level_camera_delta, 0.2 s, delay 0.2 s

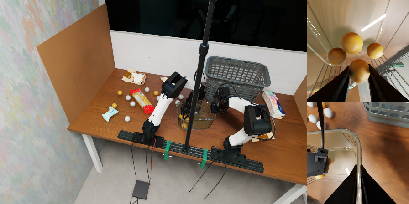R 413 900 898, -13 85 52, 99 13 3, 7. L 213 959 893, -32 92 -21, 5 -20 -98, 34. Camera 1022, 0 68 74, 100 0 0

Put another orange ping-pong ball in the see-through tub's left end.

R500503498498500500493 L495513495500503502493
